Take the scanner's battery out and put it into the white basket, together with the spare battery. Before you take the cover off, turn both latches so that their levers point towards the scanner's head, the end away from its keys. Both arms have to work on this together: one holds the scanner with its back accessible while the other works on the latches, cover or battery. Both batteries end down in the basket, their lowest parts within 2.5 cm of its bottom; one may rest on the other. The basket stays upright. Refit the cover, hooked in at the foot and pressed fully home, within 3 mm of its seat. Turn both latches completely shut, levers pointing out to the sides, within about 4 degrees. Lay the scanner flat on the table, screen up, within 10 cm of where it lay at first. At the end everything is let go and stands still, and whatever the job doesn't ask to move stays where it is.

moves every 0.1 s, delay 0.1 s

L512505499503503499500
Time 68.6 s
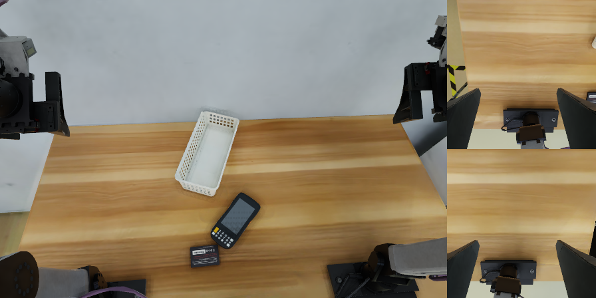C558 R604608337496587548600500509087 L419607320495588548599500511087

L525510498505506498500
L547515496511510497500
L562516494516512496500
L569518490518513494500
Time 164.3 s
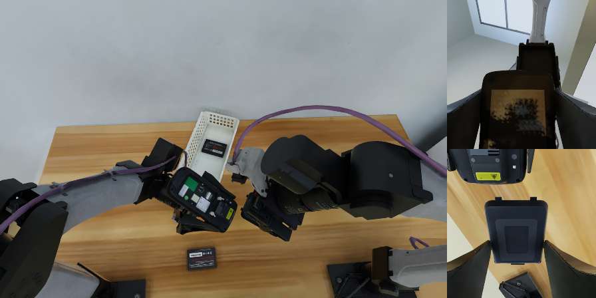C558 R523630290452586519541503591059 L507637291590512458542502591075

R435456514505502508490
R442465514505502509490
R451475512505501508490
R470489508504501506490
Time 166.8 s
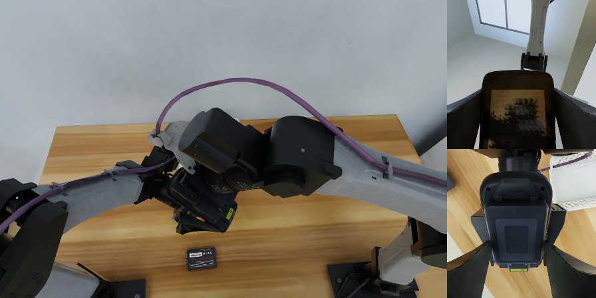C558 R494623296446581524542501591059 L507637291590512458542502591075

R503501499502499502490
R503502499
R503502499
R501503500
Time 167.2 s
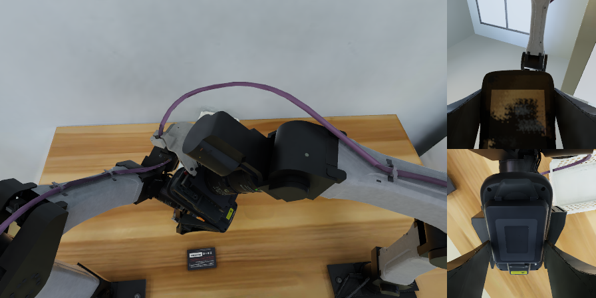C558 R494623296444579525542501591059 L507637291590512458542502591075

R501503500
R500503500
R500504500
R500504500
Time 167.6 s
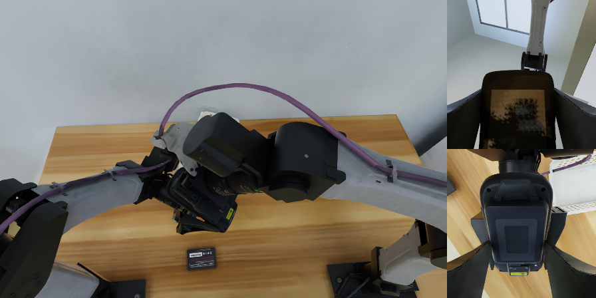C558 R493624297443578525542501591059 L507637291590512458542502591075

R500505501
R500505500
R500504500
R500504500
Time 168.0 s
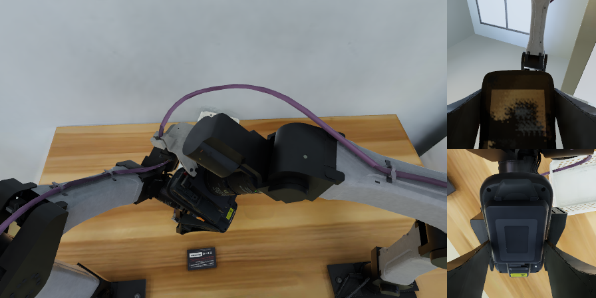C558 R493624297443578526542501591059 L507637291590512458542502591075

R500504500
R500504500
R500503500
R501503500
R501503500
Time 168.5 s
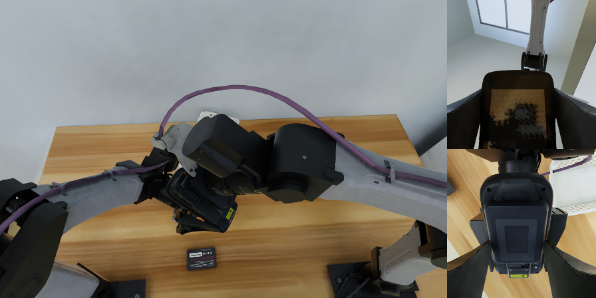C558 R493624297443578526542501591059 L507637291590512458542502591075

R501502500
hold
hold
hold
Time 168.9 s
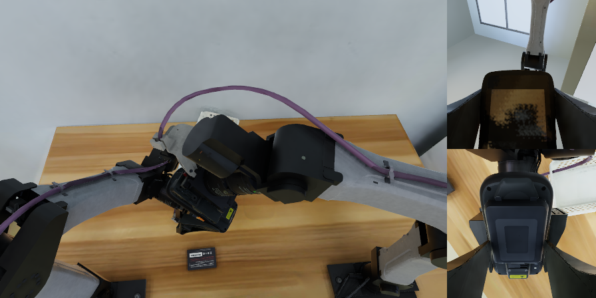C558 R493625297443578526542501591059 L507637291590512458542502591075

R501500499499500499490
R502499499498500497490
R501499500498500497490
R498499501498500497490
R491497503
R491498503
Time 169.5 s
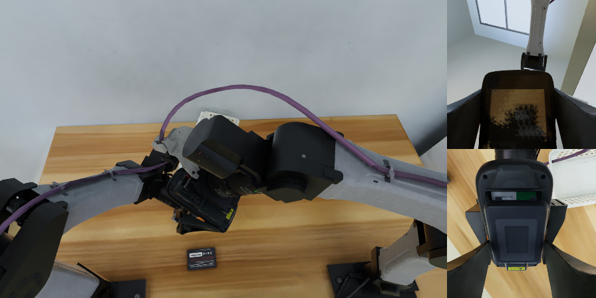C558 R496625296447581525542500591059 L507637291590512459541503591075

R491499502
R491500502
R491500502
R491500502
R491500502
R491500502
R492501501
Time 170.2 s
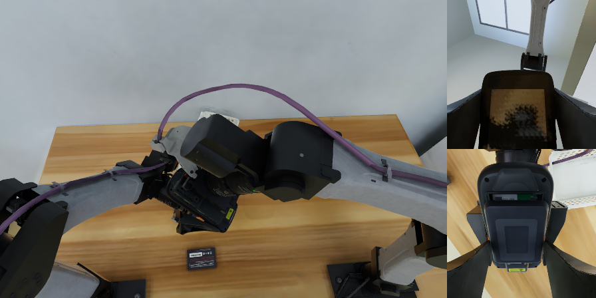C558 R495625296447581524542500591059 L507637291590512459541503591075

R495501500
R497499500
R498498500
R498499500
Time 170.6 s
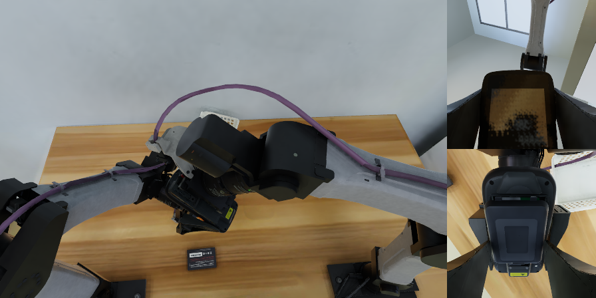C558 R493626296447581524541500591059 L507637291590512458542503591075

hold
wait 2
R501497502498501498490
R501495503496501494490
R502497503497501495490
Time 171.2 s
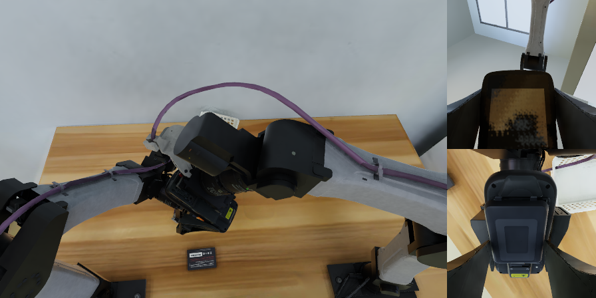C558 R493625296448582523541501591059 L507637291590511458542503591075

R501498504
R504498502
R504498502
R504499503
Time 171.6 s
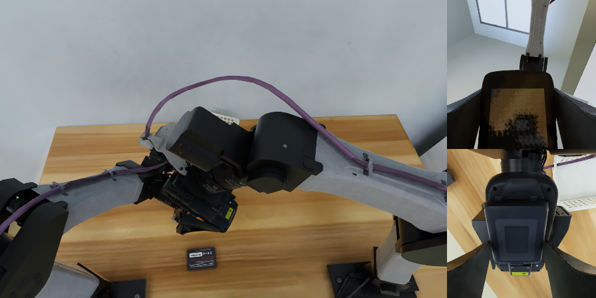C558 R492625296450584521541501591059 L507637291590511458542503591075

R504499503
R503499502
R503499501
R502498500
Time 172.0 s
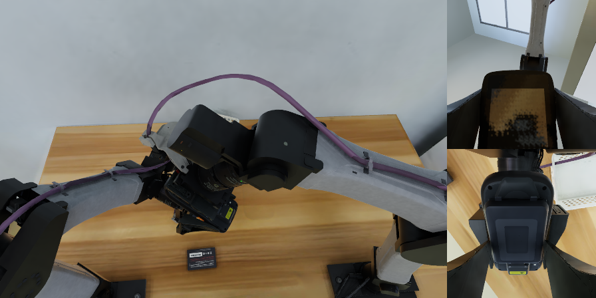C558 R493625297451584521541501591059 L507637291590511458542503591075

R501499500
R501498500
hold
R501498500
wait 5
R500500500
R500501500499501500490
hold
R499502500
R499503501
R498504501
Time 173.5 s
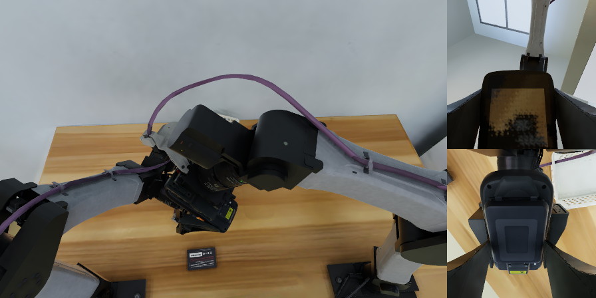C558 R493625297451585521542502591059 L507637291590512458542503591075

R498505501
R498506501
R498506501
R498507501
R499507501
R499507501
R499507501
R499507501
R500507501
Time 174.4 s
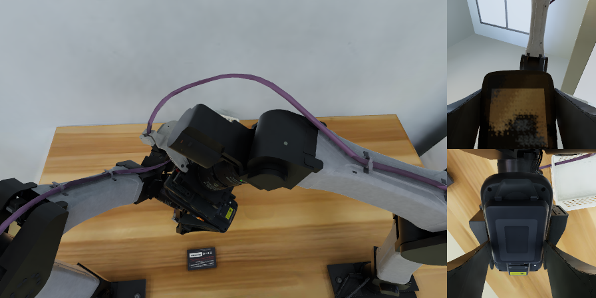C558 R492625297450584521542502591059 L507637291590512458542503591075

R501507500
R500506500
R500504500
R500504500
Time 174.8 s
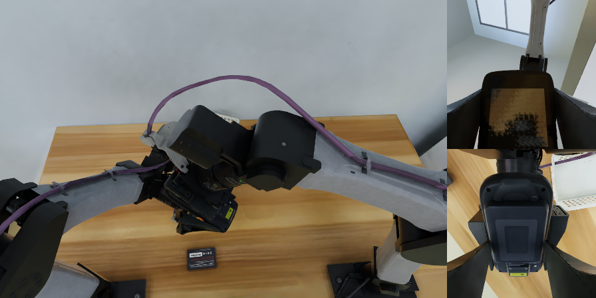C558 R492625297451584521542502591059 L507637291590512459541503591075

R500504500
R500504500
R500504500
R501503500
R501503500
R500503500
R500503500
R500503500
R500503500
R500503500
R500503500
R500503500
R500502500
R500502500
R500502500
R500502500
R501501500
R502500500500499498490
R502501500
R501502500
R499502501
R500504501
R500504501
R500503500
R500502500
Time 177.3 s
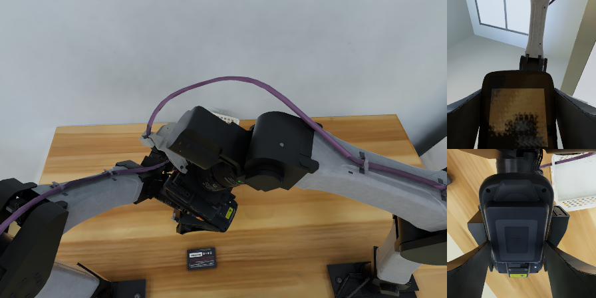C558 R492626297451584521542501591059 L507638291590512459541503591075

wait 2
R500502500500499500490
R499502500501499502490
R500503500501499502490
R501504500502500503490
R501504500502500503490
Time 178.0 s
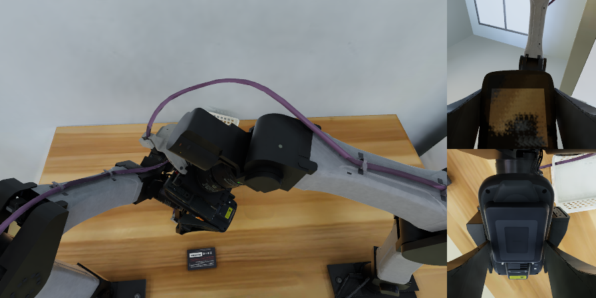C558 R492627298450584521541501591059 L507638291590512459541503591075

R501504500502500503490
R501504499502500503490
R501505499502500503490
R501504499
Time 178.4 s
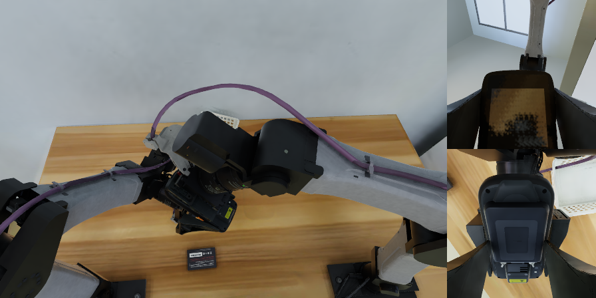C558 R492628298446581522541502591060 L507638291590512459541503591075

R501504499 L500498500
R501503499 L500497500
R501503499 L500497500
R501503499 L500497500
R501503499 L500497500
R501503499 L500497500
R501503499 L500497500
R501503499 L500497500
R501503499 L500497500
R501503499 L500497500
R501503499 L500497500
R501503499 L500497500
R501502500500500500514 L500497500
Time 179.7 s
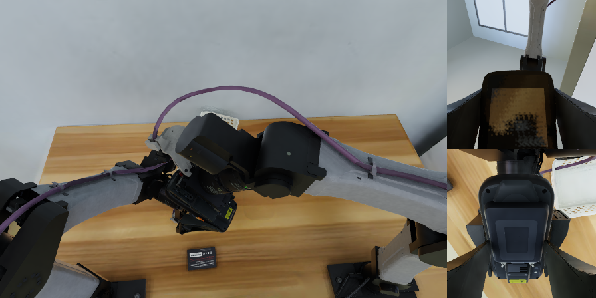C558 R492628298445581523541502591060 L507638291591513460540503591075

R501501500500500499508 L500497500
R501500500500500499506 L500497500
L500497499
R501493499 L500497499
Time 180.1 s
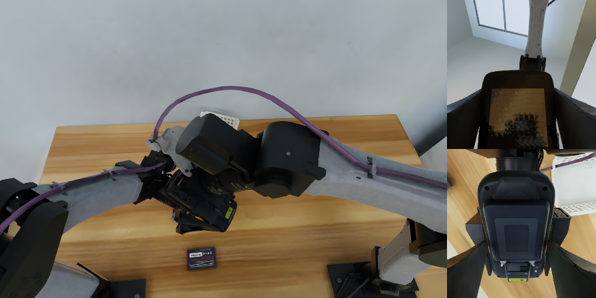C558 R492628297446581522541502591067 L507638292591513460540503591075

R503487499 L500497499
R503481498 L500498499
R502474498502500504500
R499474499502500506500
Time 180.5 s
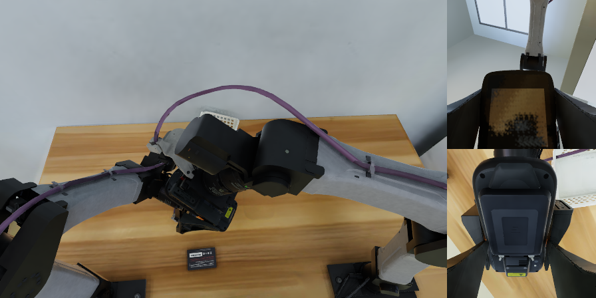C558 R495629297451585521541501591067 L507637292590511459541502591075

R496475500503500507500 L500503499
R495476501503500508500 L500505500
R495476501503500508500 L501506500501499503490
R495477501503500508500 L501506500501499503490
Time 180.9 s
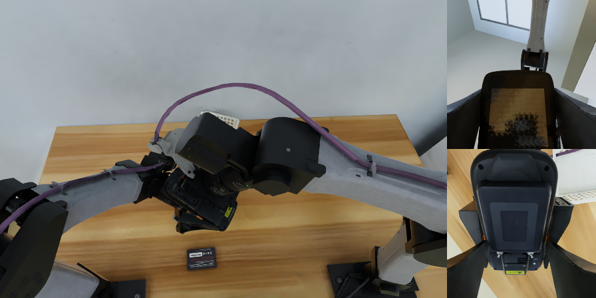C558 R496628296452585520541501591067 L506636291590509458542502591075

R495476501503500508500 L501506500502499503490
R496478501503500507500 L501507501502499503490
R497480500503500507500 L501508502503498504490
R499484500502500505500 L502509503503498504490
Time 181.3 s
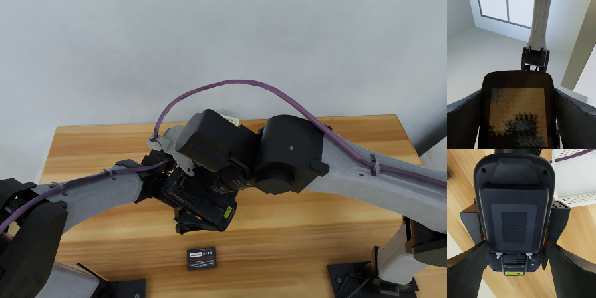C558 R495626297450584521541501591067 L506635291590507457543503590075

R501487500502500504500 L502510503503498504490
R502488500501500503500 L501509503502498504490
R502491500 L501508502501498504490
R501496500 L501506502
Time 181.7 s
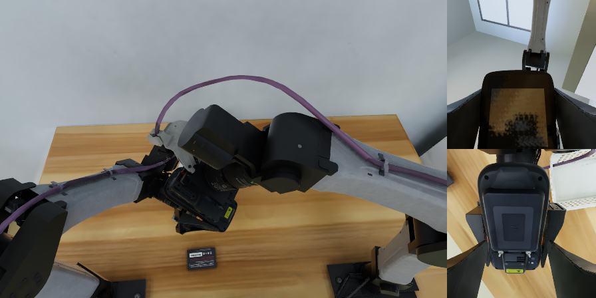C558 R494623297447582522541502591067 L506636291590510458542502591075

L500503502
R500503499
R500503499
R500503499
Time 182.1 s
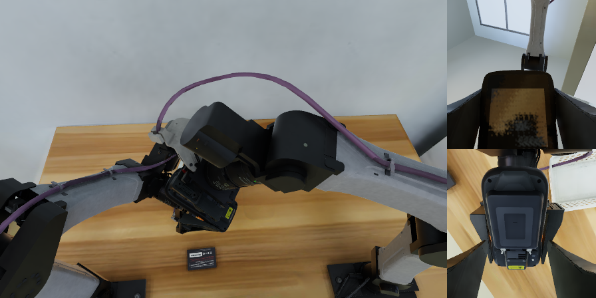C558 R494622297446581523541502591067 L507637291590513459541502591075

R500502500
R501503500
R500502499
R500502499
R500502500
R500502500
R505504499503494496460
R509506499505487492460
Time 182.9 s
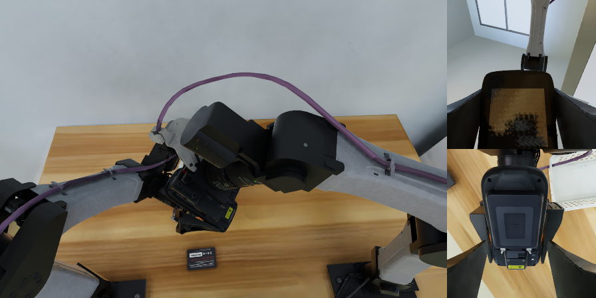C558 R495622297446581522541502591058 L507637291590513459541502591075

R518510500509476485461
R522512500512466480481
R518512501513464481490
R512514501512465483500
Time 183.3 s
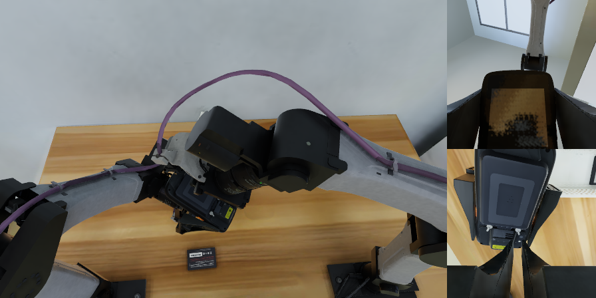C558 R503624297456588520520488597009 L507637291590513459541502591075

R503515502508476488500
R497517501504484492500
R495515499501491495500
R496514498500494496500
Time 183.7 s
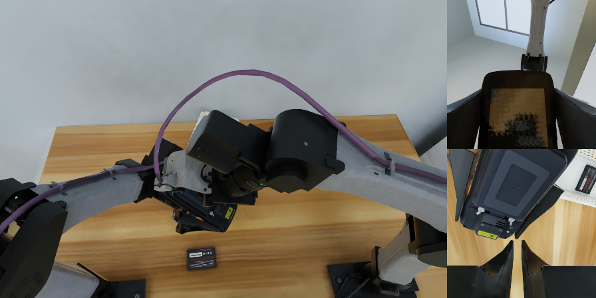C558 R505626298461590518497479598008 L507637291590513459541502591075

R496513497499496496500
R497513497499497497500
R496513497499498497500
R497513497499498497500
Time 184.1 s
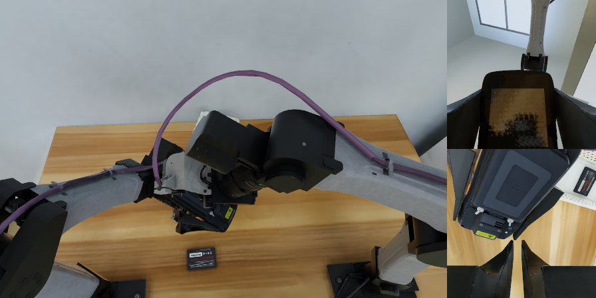C558 R505626299461590518495478597008 L507637291590512459541502591075

R498513497499498497500
R499510497499499497500
R500506498
R500502498
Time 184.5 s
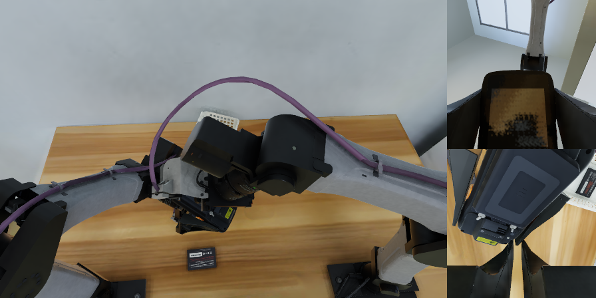C558 R504628298463591517493478597008 L507637291590512459541502591075

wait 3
R500501499
R498502499499499500500
R497503500
R496503500
R496504501
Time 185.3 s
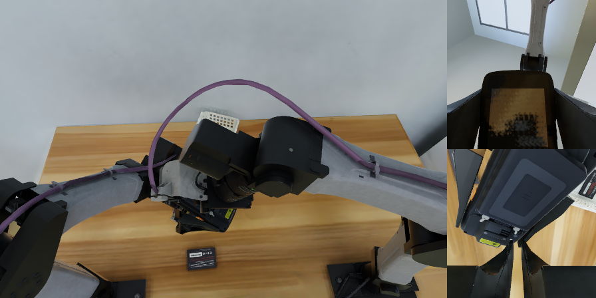C558 R504629297463592516492480598008 L507637291590512459541502591075

R496505501
R497505501
R497505501
R497504502
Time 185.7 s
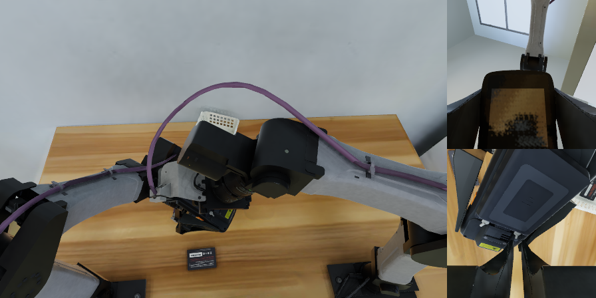C558 R504630297463592516492480598008 L507637291590512459541502591075

R497503503
R497503503
R497503503
R498503503
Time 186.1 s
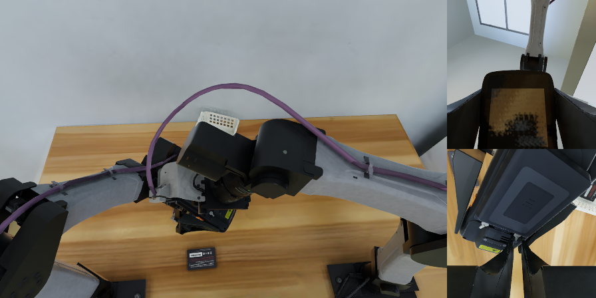C558 R503631297463592516492480598008 L507637291590512459541503591075

R498503503
R498503503
R499503503
R499503502
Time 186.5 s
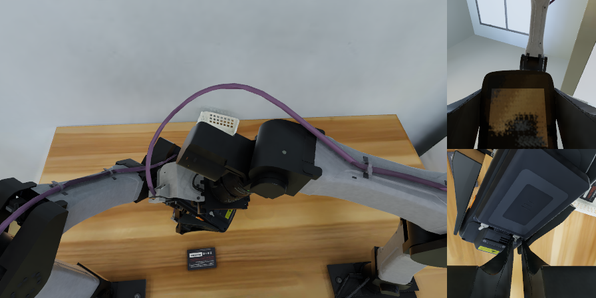C558 R503631298463591516491479597008 L507637291590512459541503591075

R499502501
R499502500
R499502500
R499502499
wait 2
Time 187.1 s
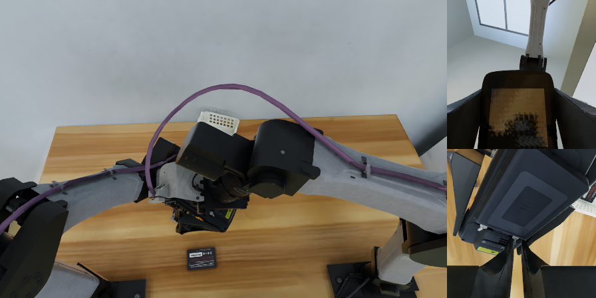C558 R503631298463592516491479597008 L507638291590513459541503591075

hold
R501498499
R502495499
R503495499
R504494499
R504495499
R503496499
R502498499
R502499499
R502500499
R501501499
R501501499
R501501498
R502501498
R502501499
hold
L500498499
R501499498 L500498499
R501499498 L500498499
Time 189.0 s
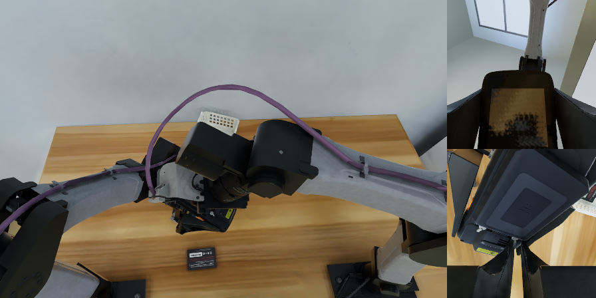C558 R503632298463592516491479597008 L507638291590514459541503591075

R501499499 L499498499
L499498499
R501499499 L499498498
R501499498 L499498498
R501499498 L499498498
R502500499500498499493 L499498499
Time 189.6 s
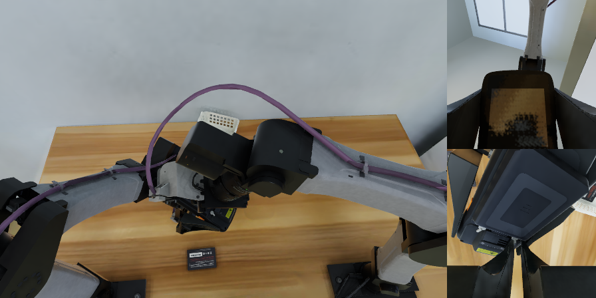C558 R503632299463592516491479597007 L507638292590514459541504591075

R503500499501496499493 L499498498
R503499500504491498500 L500499498
R503499499506486497500 L499499498
R503499499509480496500 L499499498
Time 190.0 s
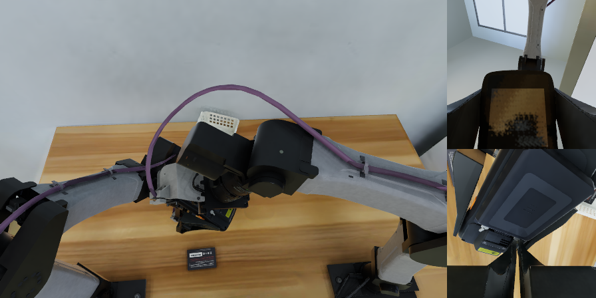C558 R503632298463592515487479597002 L507638292591513460540503591075

R502499499510476495499 L499499497
R502498499512474494499 L499498498
R502498499512473494499 L499498498
R502497499512472495499 L499498498
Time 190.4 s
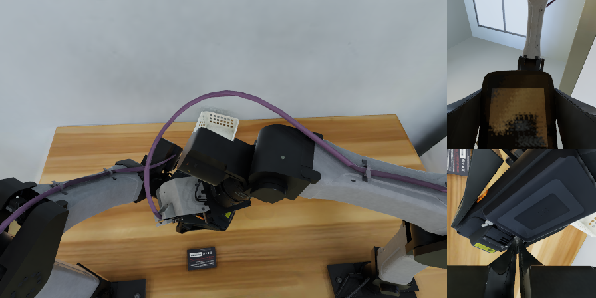C558 R503632298463592515466472590002 L507638292590514460540504591075

R503497499512472495499 L500498499
R503497499513472494499 L500498499
R503497499513472494499 L500498499
R503497499509480496499 L500498499
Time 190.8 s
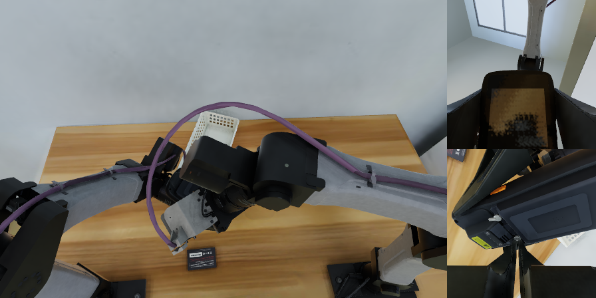C558 R503632298463592515443465574002 L507638292590514460540504591075

R503497499506487497499 L500498499
R503497499503493498499 L500498499
R503497499502496499499 L500498499
R503497499502497499499 L499498499
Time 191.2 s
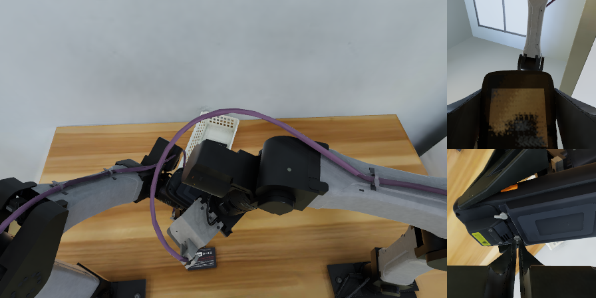C558 R503632299463592515433462564002 L507638292590513460540503591075

R503497499 L499498498
R503497499 L500498499
R503497499 L499498499
R503498499 L499498499
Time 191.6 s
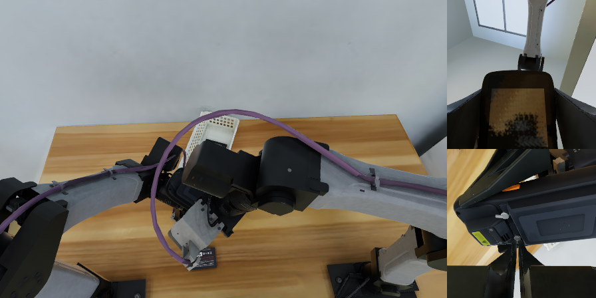C558 R503632299463592515431462562002 L507638292590513460540503591075

R502498499 L500498499
R503498500 L500498500
R502498500
R502498501
R502498501500502500514
R502498501500502500508
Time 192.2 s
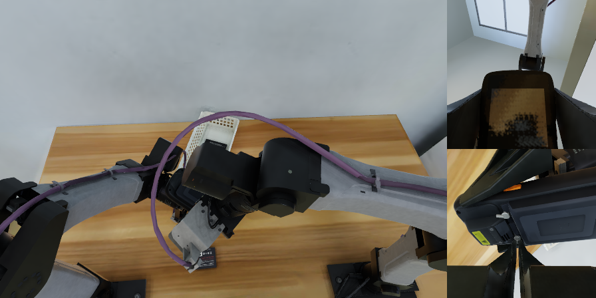C558 R503632298463592515430462561003 L507638291590513459541503591075

R501498501
R498497501 L501503502
R498497501 L500503502
R498497501 L500503502
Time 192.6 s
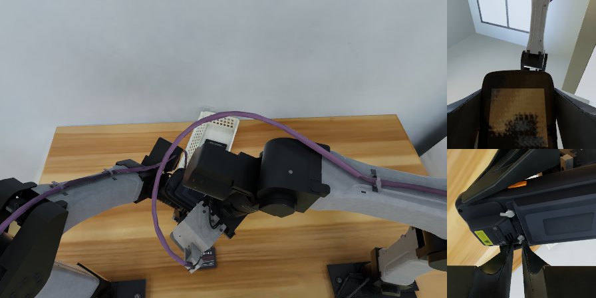C558 R504632298465592516430463562009 L507637291590511458542502591075

R498498501 L500503502
R501491500 L501503501
R504484498 L501503501
R503481498 L501503501
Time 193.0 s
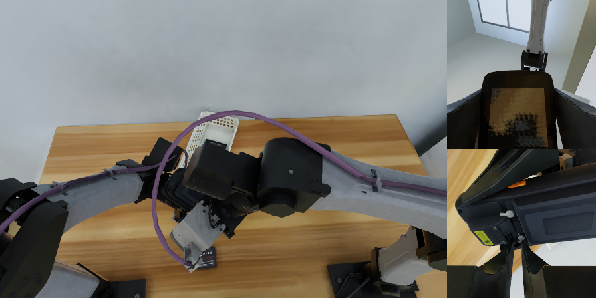C558 R504632298465592516431463562009 L507636291590510458542501591075

R502482499 L501506502500499503490
R498485501502499504500 L502509502500498504490
R497487502502499504500 L502510503501498505490
R497488503502499504500 L502510503500498505490
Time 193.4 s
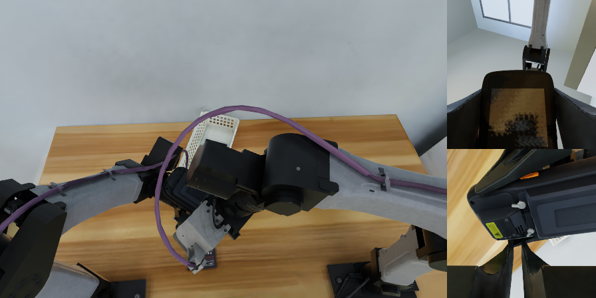C558 R506630297467593514431466563009 L506635291590508457543501590075

R497488503502499504500 L502510502501498505490
R496488503502499504500 L502509502502498503490
R496488503502499504500 L501507502502499502490
R497488502502499504500 L500506500499499503490
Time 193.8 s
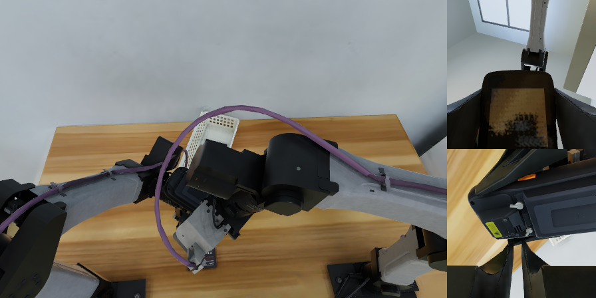C558 R506630297466593514431465563009 L507636291590511458542500591075

R498491502502499503500 L500504499
R498494502 L500502500
R498497502
R498500501
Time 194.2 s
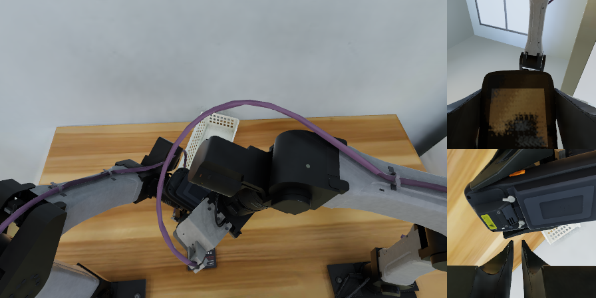C558 R506627297464592515432463563009 L507637291590512459541502591075

hold
hold
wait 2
R500501499497507501500
R499501498494514502500
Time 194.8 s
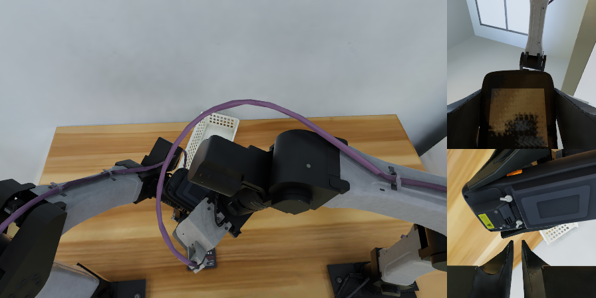C558 R505627297463592515432462562009 L507637291590513459541502591075

R498502495489527504500
R497505493484537505500
R497511492481544505500
R497515491479547504500
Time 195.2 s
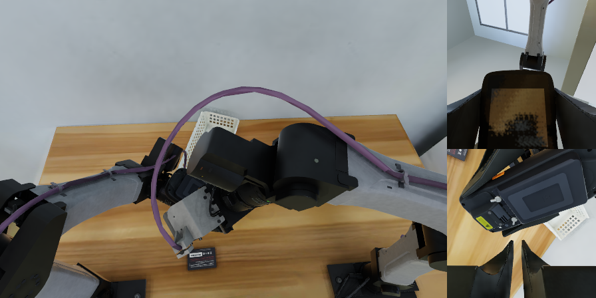C558 R504623296459590516451463579009 L507637291590513459541502591075

R498514490478549504500
R497512490478550505500
R496512489478550506500
R496512490478550506500
